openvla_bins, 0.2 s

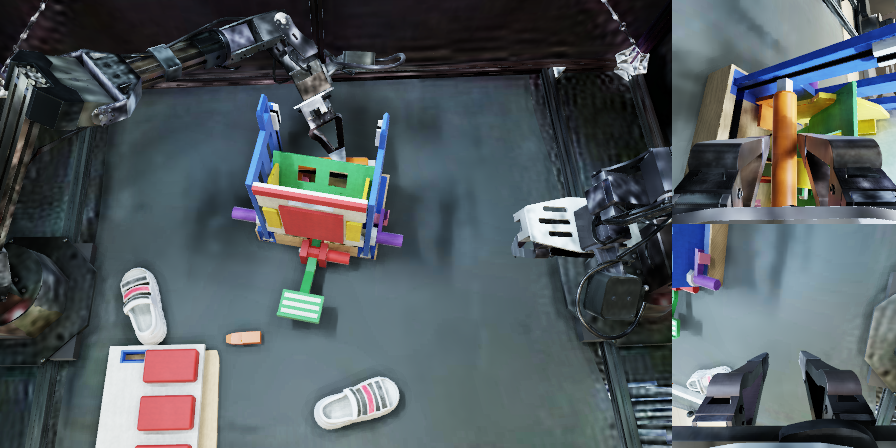R 257 31 694, -28 38 88, 96 5 29, 29. L 8 -102 838, 47 86 21, -3 25 -97, 19. Camera 837, -1 -39 -92

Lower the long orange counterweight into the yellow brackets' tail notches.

128 128 128 128 128 128 123 128 133 127 127 133 139 0
